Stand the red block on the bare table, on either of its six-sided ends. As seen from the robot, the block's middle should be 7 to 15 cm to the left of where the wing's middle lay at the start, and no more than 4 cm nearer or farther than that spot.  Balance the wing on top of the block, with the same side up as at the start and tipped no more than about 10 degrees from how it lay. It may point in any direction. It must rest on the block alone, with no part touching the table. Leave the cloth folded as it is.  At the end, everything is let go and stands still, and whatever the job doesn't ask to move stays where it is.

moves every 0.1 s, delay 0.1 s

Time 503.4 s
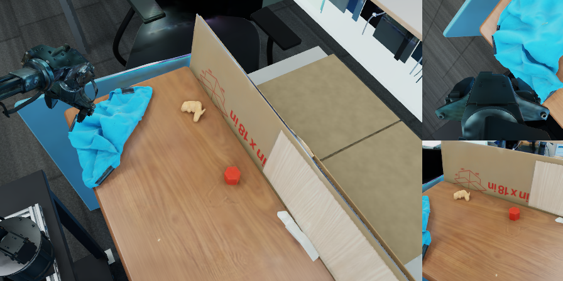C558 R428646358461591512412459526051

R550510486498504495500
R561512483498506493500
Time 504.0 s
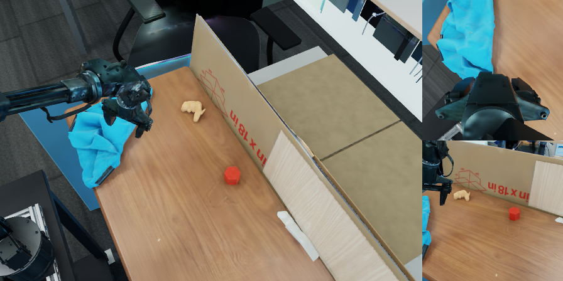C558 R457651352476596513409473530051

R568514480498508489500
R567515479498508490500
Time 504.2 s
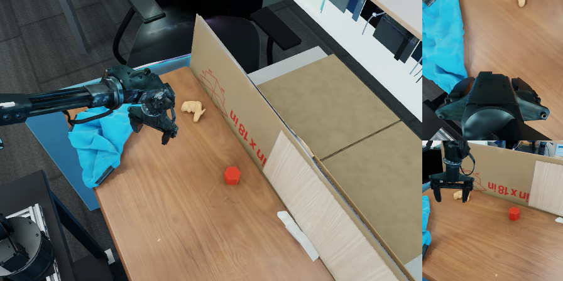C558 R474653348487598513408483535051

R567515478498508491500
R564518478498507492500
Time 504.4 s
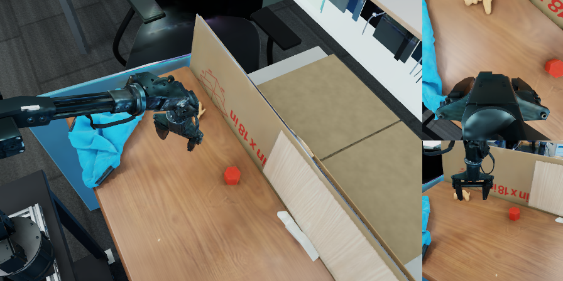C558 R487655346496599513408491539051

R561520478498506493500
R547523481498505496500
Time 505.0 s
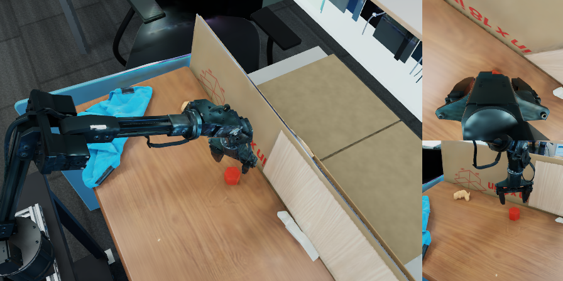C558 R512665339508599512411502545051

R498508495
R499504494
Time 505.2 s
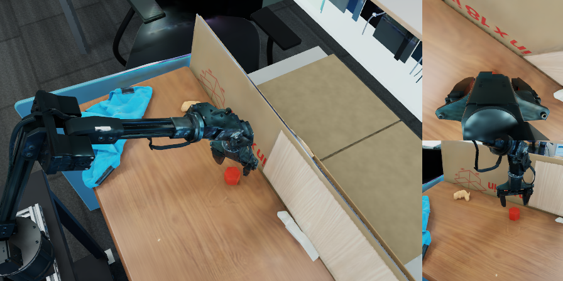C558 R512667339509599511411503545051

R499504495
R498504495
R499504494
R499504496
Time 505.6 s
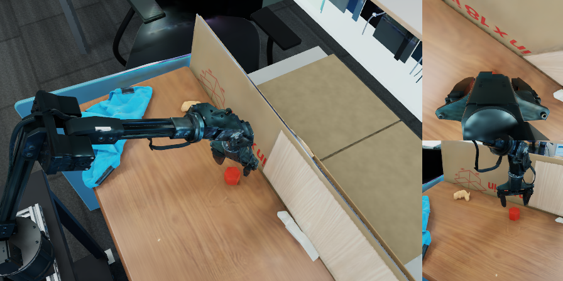C558 R512667339509599511411503545051

R498503497
R498502498
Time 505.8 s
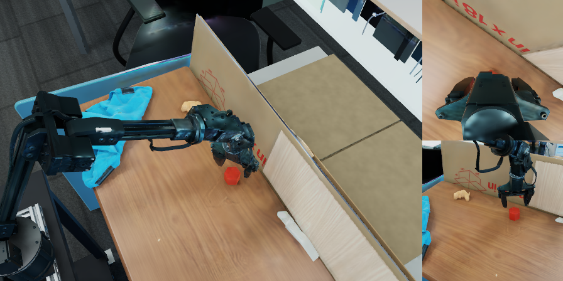C558 R512667338508599511411502546051

hold
hold
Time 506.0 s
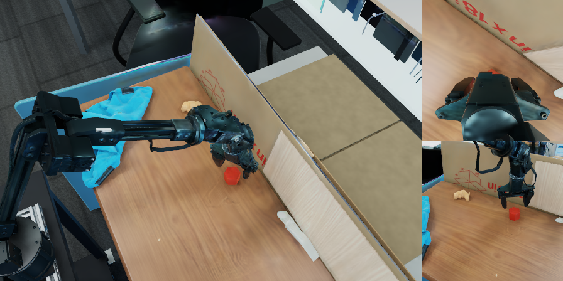C558 R512668338508599511411502546051

hold
R498509500
R495518500
R495521501
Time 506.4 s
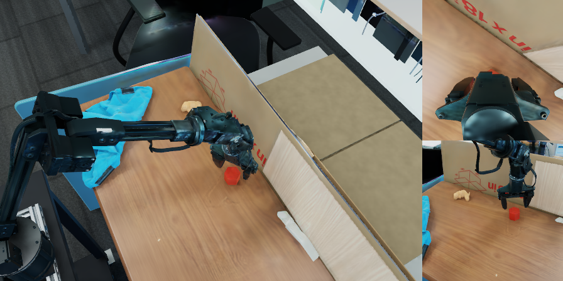C558 R512669338509599511411503546051

R497519501
R499514502
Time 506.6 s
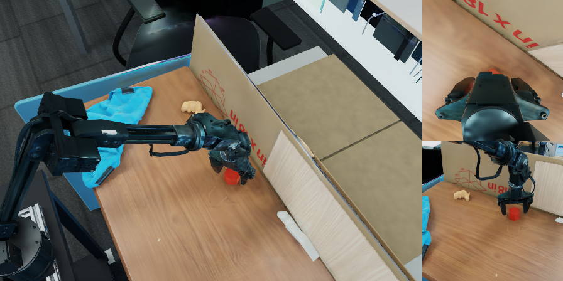C558 R511673337508599510411502546051

R498511503
R499505503501500500467
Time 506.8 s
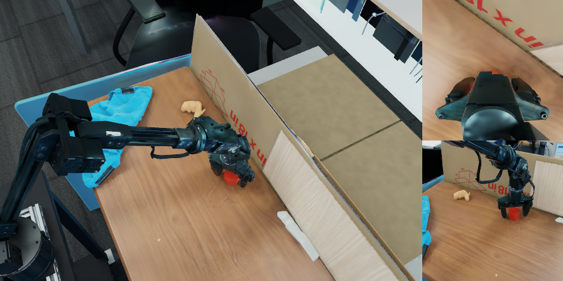C558 R511676337508599510411503546051

R499502502501501500467
R499500503500500500479
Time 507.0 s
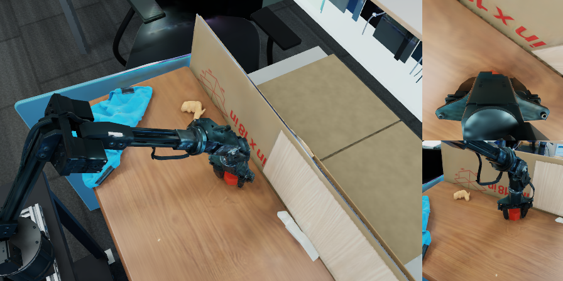C558 R511677337508599510411503546035

R499500503500500500489
R499500503501500500490
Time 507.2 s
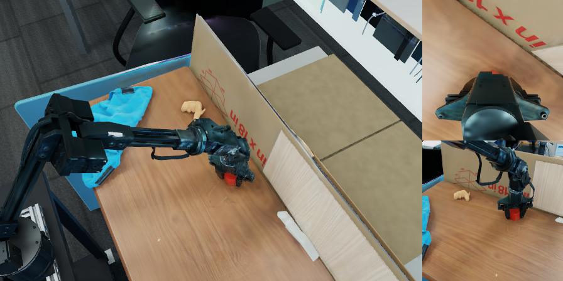C558 R511677337508599510411503546030

R499500502501501500490
hold
R499500502
hold
R500491501
R500482501
R496474507500505500490
R492468514500509500490
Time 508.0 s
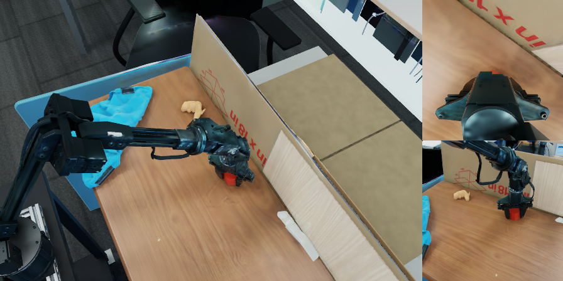C558 R511676337508599510412502548030

R485471529501511499490
R479478541500513499490
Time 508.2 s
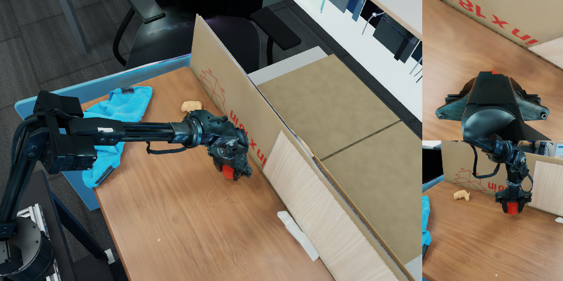C558 R510672338508599510416501554030

R471487552499516499490
R467493558499520499490
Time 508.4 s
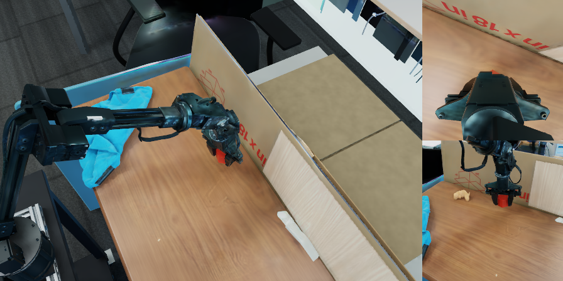C558 R505668347509599509426501568030

R465494561500521499490
R465494562500522499490
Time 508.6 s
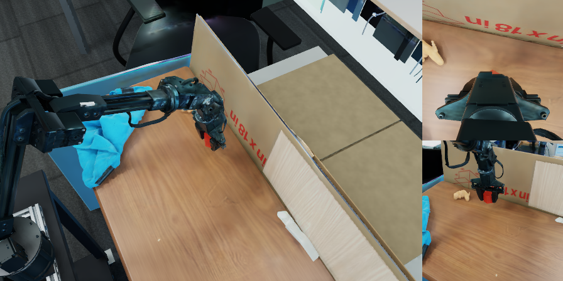C558 R500668355510599507436501577030

R466495561500523499490
R465499560499523500490
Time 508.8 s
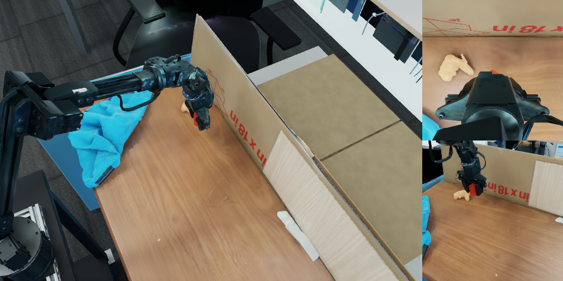C558 R494665366512599507452500588030

R465501559499521500490
R465502559499518499490
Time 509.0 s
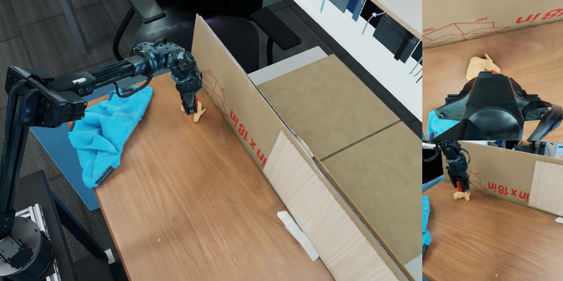C558 R486665380512599504475499597030

R470508550499513499490
R474514542500509499490
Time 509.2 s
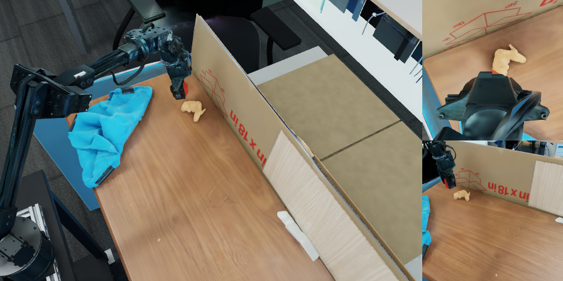C558 R480666391513599503488499599030

R483519526499506499490
R491522513499503500490
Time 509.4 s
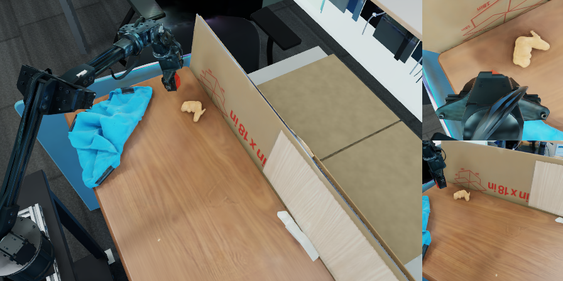C558 R475669398513599503494498600030

R496518505
R500513502
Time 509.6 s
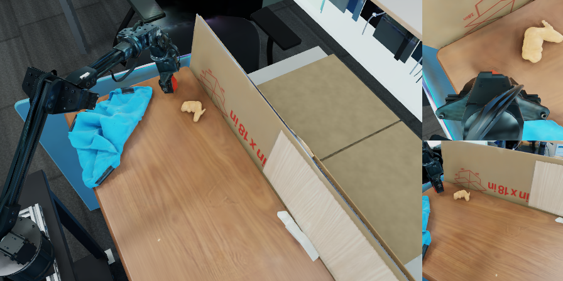C558 R474674399512599500496500600030

R501506503
R501505503
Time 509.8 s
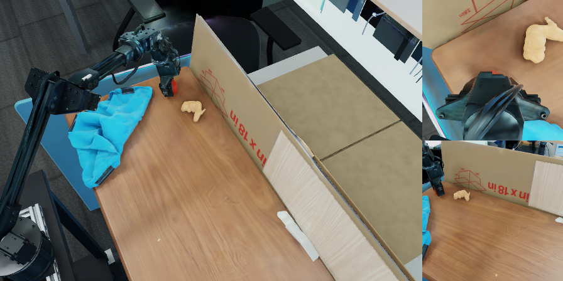C558 R474676399511599500496500600030

R501502502500500499517
R501500502500500499517
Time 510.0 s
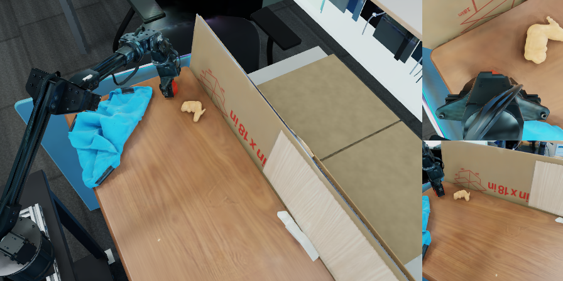C558 R474677400511599500496500600031

R501500502500500499512
R501498503
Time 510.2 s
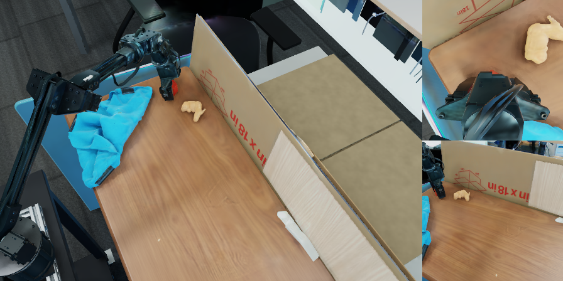C558 R474678399511599500496501600044

R500498503
R500498502
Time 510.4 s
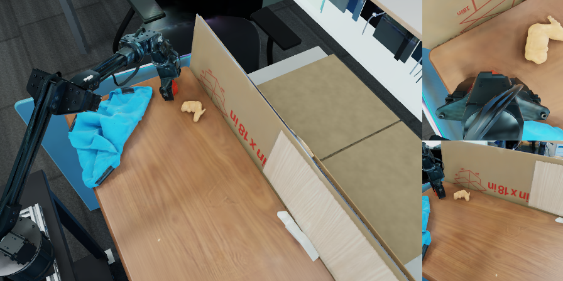C558 R474678400511599500496500600045

R501498501
hold
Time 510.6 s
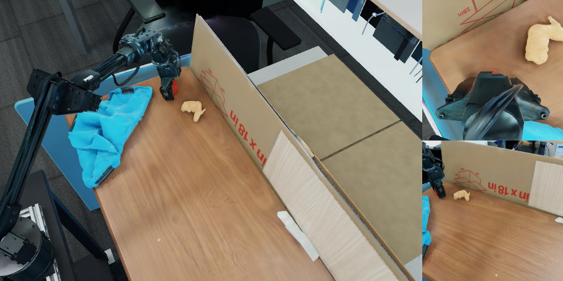C558 R474678400512599500496501600045

hold
hold
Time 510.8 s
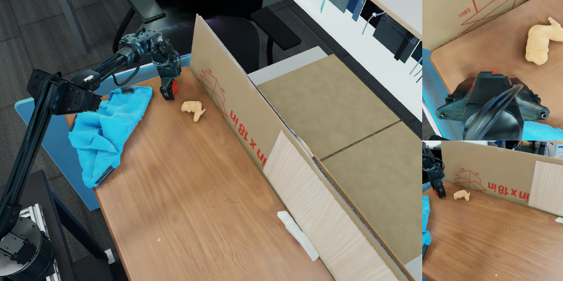C558 R474678400512599500496500600045

hold
R499490501
R500481500
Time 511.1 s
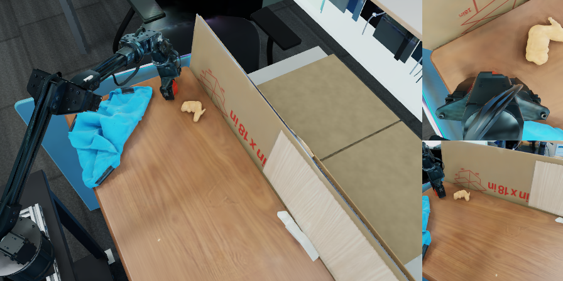C558 R474677400512599500496500600045

R504470495500501501500
R508463490
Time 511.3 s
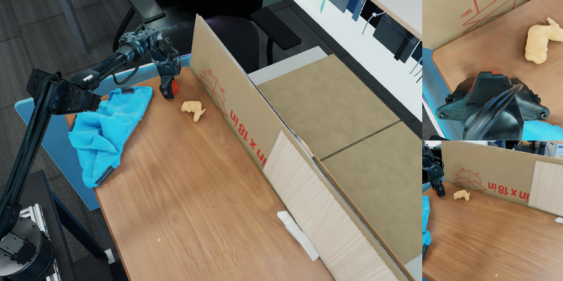C558 R474676399512599499496502600045

R517468481502504504500
R523478472502506508500
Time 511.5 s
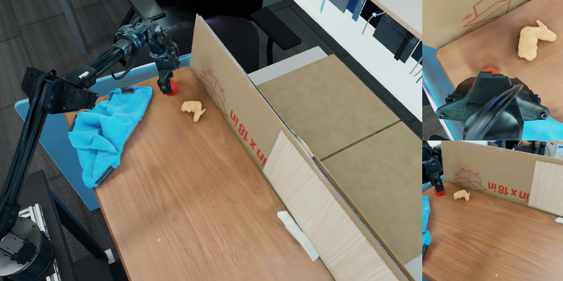C558 R474669399512599499496501600045

R527494465501508509506
R528506464499508509506
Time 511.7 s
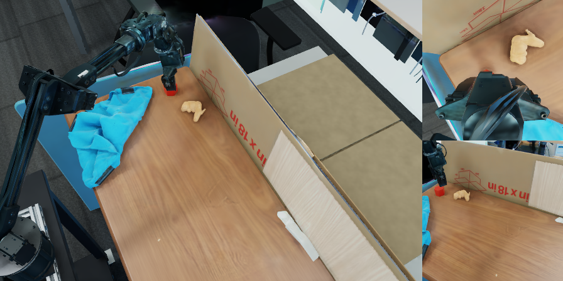C558 R476665397509600501498499600045

R518513475500506506500
R508516487500503503500
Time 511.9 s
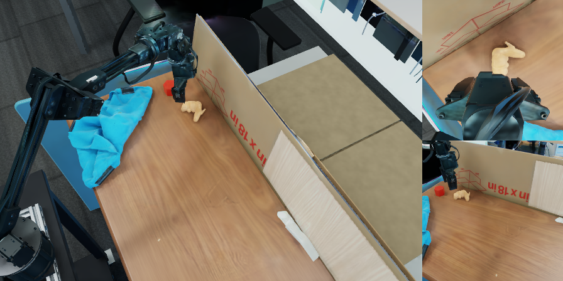C558 R483667388502600499504501600050

R502511493
R500504497
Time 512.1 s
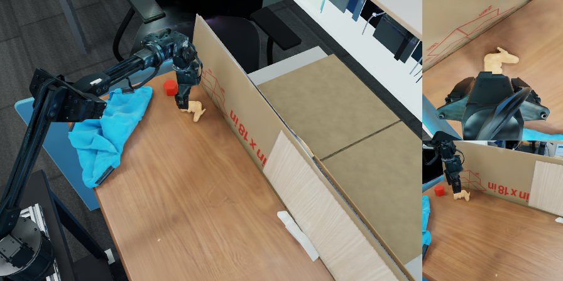C558 R484669386501600499506501600050

R500502498
R500502498
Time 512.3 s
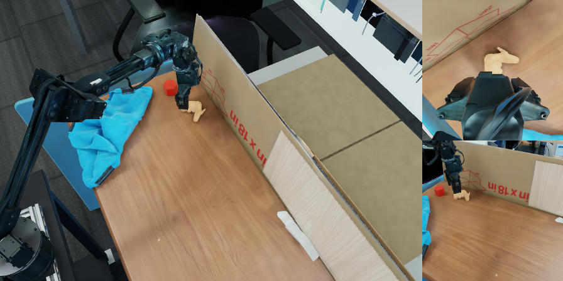C558 R484669386501600499506501600050

R500501498
hold
R500501498
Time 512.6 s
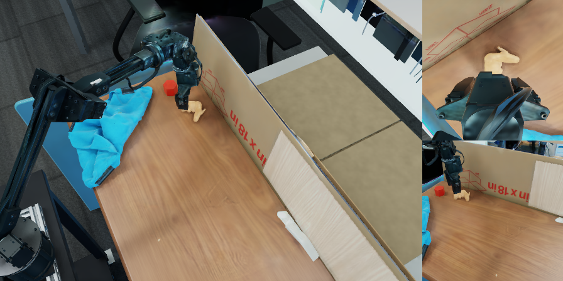C558 R484669386501600499506501600050

hold
hold
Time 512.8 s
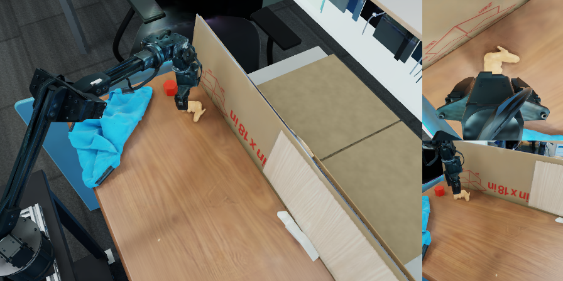C558 R484669386500600499505501600050

hold
hold
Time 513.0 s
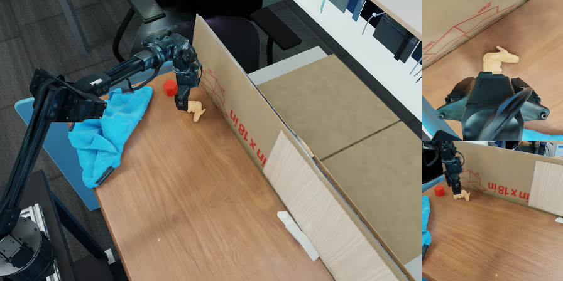C558 R484670386500600499505501600050

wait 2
R502508499
R503515499
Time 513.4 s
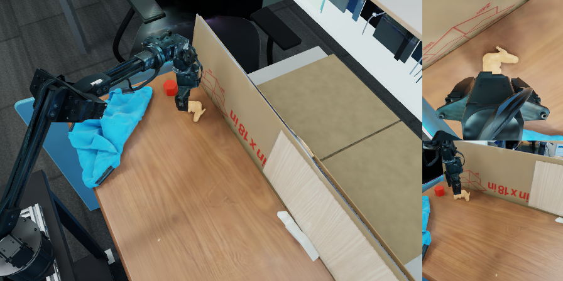C558 R484670386500600499505501600050

R502517498
R500518498
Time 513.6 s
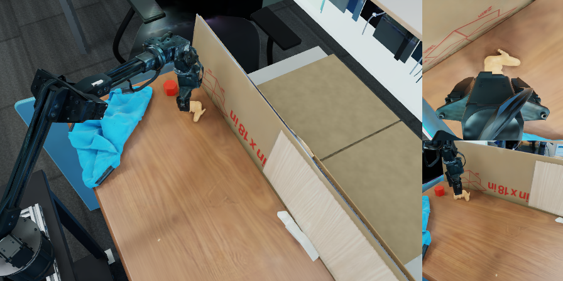C558 R485671386501600501505499600050

R500515499
R500512499
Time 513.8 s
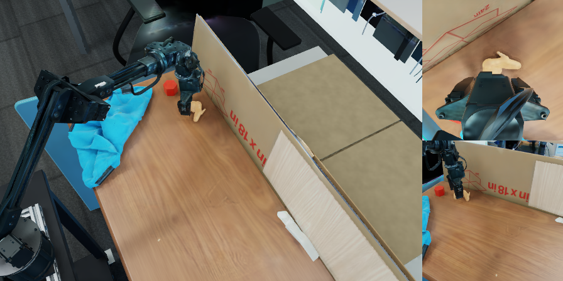C558 R485674386501600500506500600050

R499507499500501501466
R500504499500501501466
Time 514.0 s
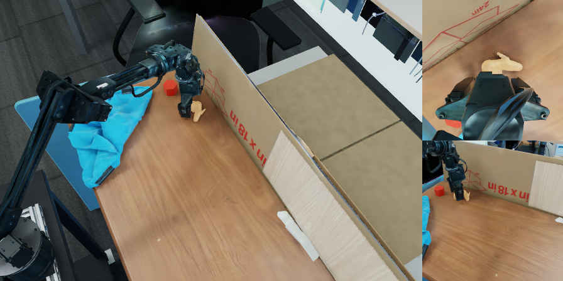C558 R485676386501600500506500600044

R500502500500500500478
R500501500500500500489
